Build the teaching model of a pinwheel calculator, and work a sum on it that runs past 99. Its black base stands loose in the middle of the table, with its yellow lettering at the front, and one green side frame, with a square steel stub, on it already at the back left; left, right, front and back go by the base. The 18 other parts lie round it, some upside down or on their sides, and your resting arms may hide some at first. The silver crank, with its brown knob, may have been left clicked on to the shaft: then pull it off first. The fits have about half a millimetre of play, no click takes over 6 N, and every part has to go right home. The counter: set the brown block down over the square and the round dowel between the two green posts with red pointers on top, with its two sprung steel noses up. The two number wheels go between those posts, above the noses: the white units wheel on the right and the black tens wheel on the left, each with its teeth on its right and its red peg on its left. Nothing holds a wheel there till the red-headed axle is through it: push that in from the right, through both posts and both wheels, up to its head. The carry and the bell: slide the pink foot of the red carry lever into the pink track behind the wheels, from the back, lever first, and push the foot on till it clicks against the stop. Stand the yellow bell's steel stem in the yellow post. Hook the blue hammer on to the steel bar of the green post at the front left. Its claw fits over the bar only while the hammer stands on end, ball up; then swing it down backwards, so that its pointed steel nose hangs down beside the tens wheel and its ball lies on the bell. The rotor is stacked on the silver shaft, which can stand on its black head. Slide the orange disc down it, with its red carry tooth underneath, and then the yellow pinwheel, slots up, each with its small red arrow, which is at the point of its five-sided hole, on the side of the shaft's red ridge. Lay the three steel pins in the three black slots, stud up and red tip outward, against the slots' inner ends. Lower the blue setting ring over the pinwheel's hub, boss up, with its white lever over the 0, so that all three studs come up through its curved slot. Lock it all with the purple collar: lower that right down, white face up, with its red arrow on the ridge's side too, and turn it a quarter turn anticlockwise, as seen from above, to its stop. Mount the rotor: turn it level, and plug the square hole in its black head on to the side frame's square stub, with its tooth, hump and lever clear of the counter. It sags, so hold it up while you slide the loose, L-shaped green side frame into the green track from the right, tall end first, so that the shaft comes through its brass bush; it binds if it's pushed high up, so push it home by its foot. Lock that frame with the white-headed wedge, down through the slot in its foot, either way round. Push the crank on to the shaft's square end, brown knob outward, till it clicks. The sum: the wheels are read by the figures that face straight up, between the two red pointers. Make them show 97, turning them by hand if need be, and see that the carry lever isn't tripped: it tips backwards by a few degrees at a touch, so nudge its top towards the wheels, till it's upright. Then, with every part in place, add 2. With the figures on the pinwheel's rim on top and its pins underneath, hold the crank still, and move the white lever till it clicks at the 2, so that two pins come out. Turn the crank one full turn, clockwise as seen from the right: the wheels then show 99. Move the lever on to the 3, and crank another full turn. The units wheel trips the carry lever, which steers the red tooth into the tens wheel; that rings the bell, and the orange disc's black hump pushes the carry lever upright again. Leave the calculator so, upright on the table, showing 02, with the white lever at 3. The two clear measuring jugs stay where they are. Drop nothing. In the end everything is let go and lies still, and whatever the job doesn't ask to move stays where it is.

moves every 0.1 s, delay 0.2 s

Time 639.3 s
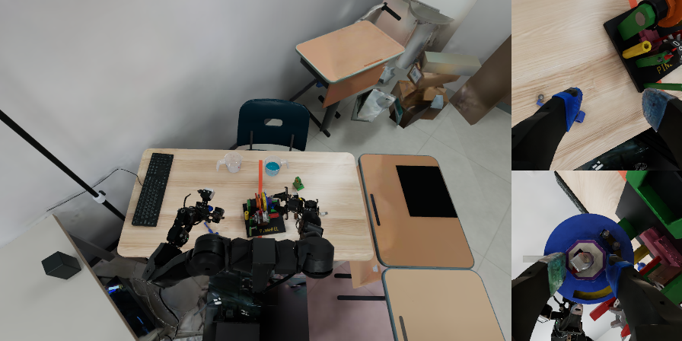C560 R516795379412534533504575434032e552738323 L469769355543580542587474458051e423727284

L525507514502518506500
L525507513501518506500
L525507515501518506500
L525507515502518506500
